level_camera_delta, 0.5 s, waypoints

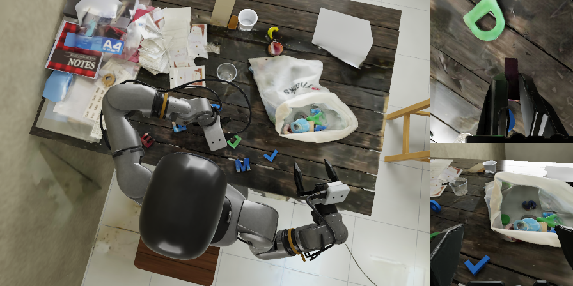R 265 642 41, -15 25 96, 99 7 14, 82. L 10 737 167, 27 96 -5, -92 24 -31, 10. Camera 800, 0 99 16, 100 0 0

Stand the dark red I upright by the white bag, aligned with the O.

R500500500500500500500 L543502531554529514490
